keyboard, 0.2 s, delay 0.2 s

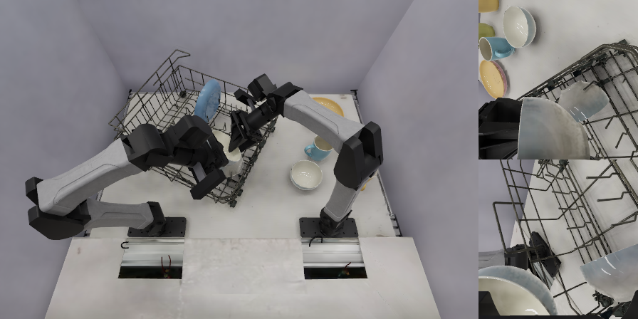R -12 634 389, -75 63 -23, 54 77 34, 45. L -78 588 357, 51 81 27, -73 58 -37, 57. Camera 855, 0 87 49, 100 0 0

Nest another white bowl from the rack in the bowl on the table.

R> x1 L> x10
